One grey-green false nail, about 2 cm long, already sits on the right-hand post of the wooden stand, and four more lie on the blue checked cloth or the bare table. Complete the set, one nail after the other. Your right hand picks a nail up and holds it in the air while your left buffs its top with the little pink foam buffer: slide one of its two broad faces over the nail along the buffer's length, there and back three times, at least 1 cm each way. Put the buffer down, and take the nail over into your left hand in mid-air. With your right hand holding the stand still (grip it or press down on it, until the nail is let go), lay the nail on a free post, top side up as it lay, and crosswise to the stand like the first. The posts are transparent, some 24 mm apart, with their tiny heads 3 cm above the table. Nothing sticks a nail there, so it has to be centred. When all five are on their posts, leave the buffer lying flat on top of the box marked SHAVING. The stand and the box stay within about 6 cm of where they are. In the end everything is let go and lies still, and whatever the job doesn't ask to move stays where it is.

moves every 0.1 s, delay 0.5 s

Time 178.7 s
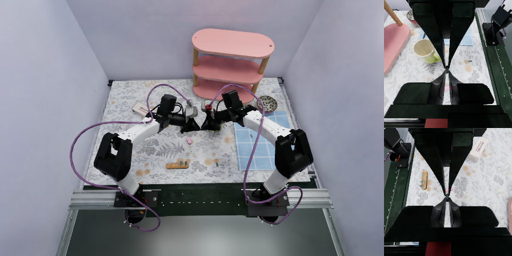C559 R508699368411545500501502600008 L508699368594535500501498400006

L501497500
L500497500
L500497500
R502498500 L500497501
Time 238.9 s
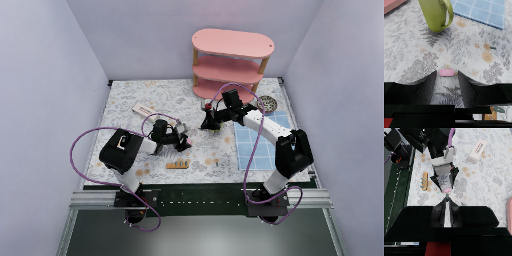C559 R507697368411545500501503600007 L495730368588538528533493406056

L515442487500521501500
L516450486500518500500
L517462485500516500500
L515485485499512501500
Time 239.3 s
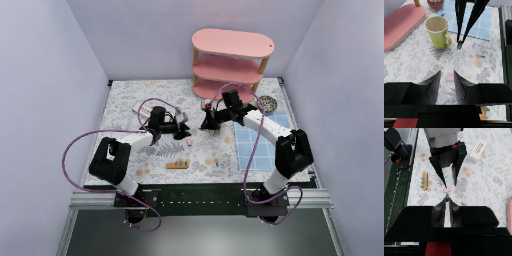C559 R507697368411545500501503600007 L497710372591535522524498403029

L513499487499508501500
L510504492500505500500
L509500496502504499500
L508502498503503499500
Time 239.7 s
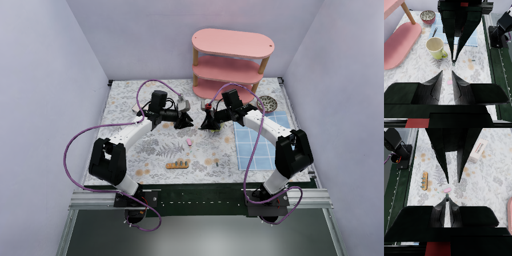C559 R507697368411545500501503600007 L500691373593535509509500400023

L507504499503503499500
L507503500504503498500
L505502501504502498500
L505499501504502498500
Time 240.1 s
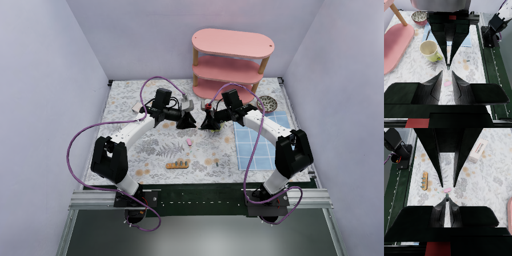C559 R507697368411545499501503600007 L503691369593536501503496400023

L505497501504502498500
L505496501504502498500
L505496500504502498500
L505497500504502499500
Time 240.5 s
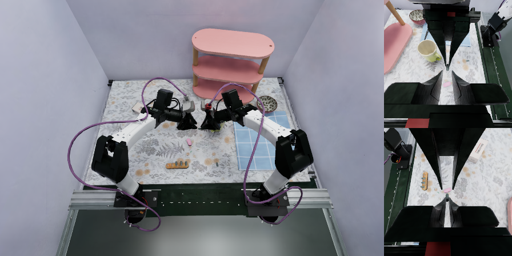C559 R507697368411545499501503600007 L504692369593537500502495400023

L504497500503502499500
L504497500503502499500
L504497500503502499500
L504497500503502499500
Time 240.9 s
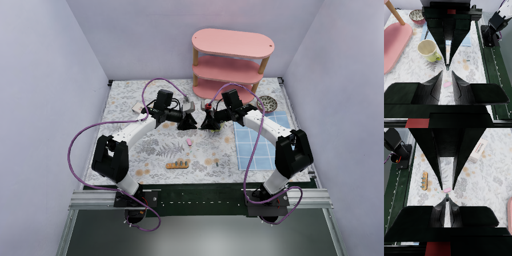C559 R507697368411545500501503600007 L504693369593537500502496400023

L504497500503502499500
L504497500503502499500
L504497500503502499500
L504497500503502499500
L503496501503501499500
L502496502503501499500
L501496503503501498500
L501496503503501498500
L501496503503501499500
L501496502503501499500
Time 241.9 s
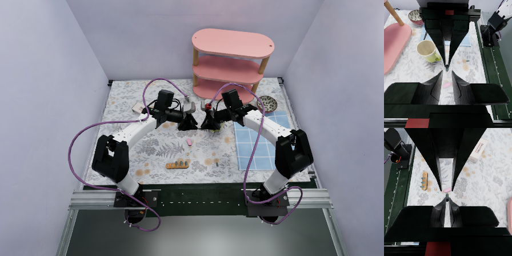C559 R507698368411545500501503600007 L505693368593537499501496400023

L501496502503501499500
L501496502503501499500
L501496502503501499500
L501496502503501499500
L501496502503501499500
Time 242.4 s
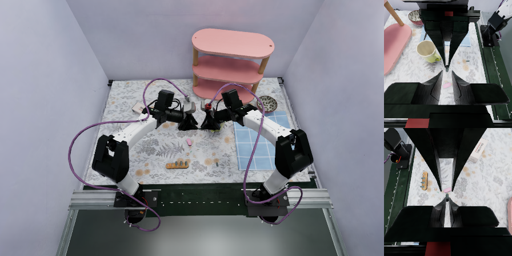C559 R507698368411545500501503600007 L505693369593536499501496400023

L501499502503501499500
R500501500 L502501501
L503504501
L504507500
L504510499
L503512498
L502512498
L502512499
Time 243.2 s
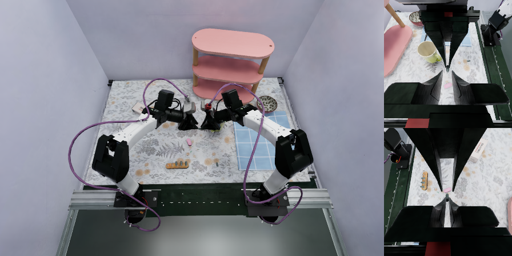C559 R507698368411545500501503600007 L506693369593536500500498400023

L501511499
L501511499
L500510499
L499509499
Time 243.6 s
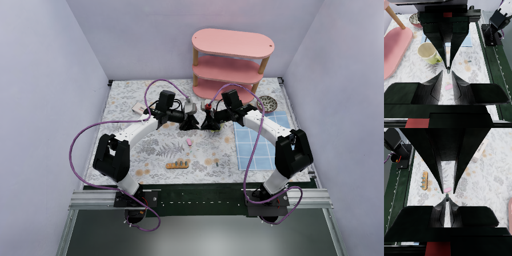C559 R507698368411545499501503600007 L507694369594535499499500400023

L499508498
L499507498497498501500
L499507498497498501500
L499506498497498501500
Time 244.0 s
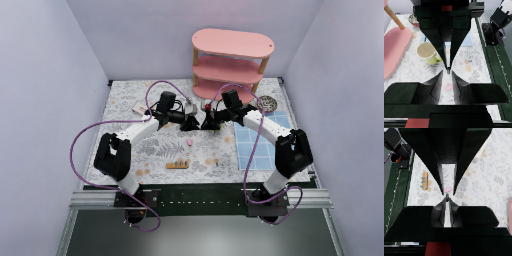C559 R507698368411545499501503600007 L507696369594535499499501400023

L498506498497498501500
L498506498497498501500
L498506498497498501500
L498506498497498501500
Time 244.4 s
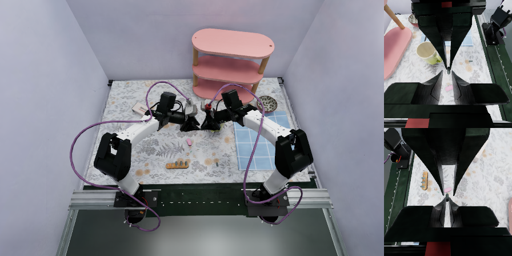C559 R507698368411545499501503600007 L508696369594535499499501400023

L498506498497498501500
L498506498497498501500
L499504499497498501500
L499502500
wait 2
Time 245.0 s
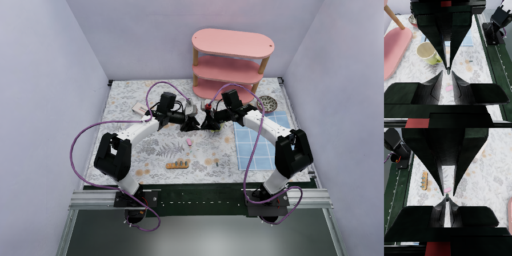C559 R507698368411545500501503600007 L508697369594535499499501400023

L500500501500500500482
L500500501500500500482
L500500501500500500487
L500500501
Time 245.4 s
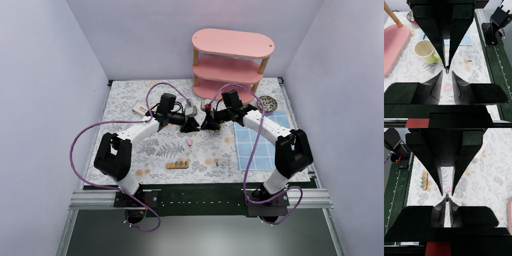C559 R507698368411545500501503600007 L507698369594535499499498400023

hold
hold
hold
hold
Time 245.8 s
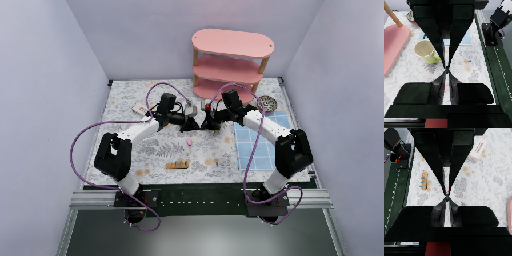C559 R507698368411545500501502600007 L507698368594535499500498400006

R500500499499500500524
R500499499499500500524
R500499499499500500519
hold
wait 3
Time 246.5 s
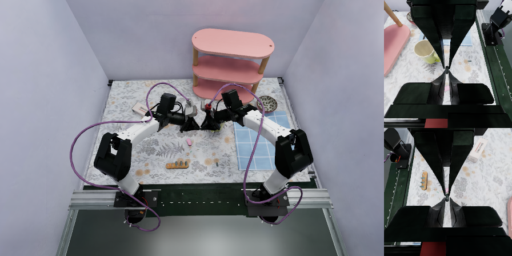C559 R507698368411545500501502600020 L507698368594535499500498400006

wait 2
R502499499
R505499499
R512496500 L497499501
R519494500 L494499501
R518494496 L487498498
R515493492 L481498495
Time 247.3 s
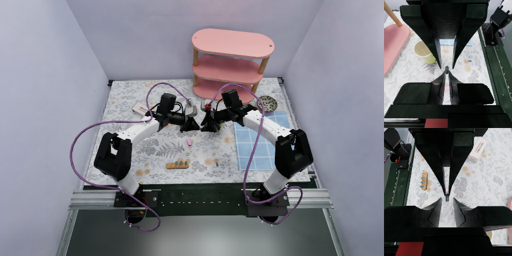C559 R507698368411545500501503600030 L507698368594535499500498400006

R501496484501503500500 L473499486500496500500
R492500477500507498500 L468499476500492500500
R485501479498514496510 L469497469501485499500
R483500488497521494510 L473492475503479499500
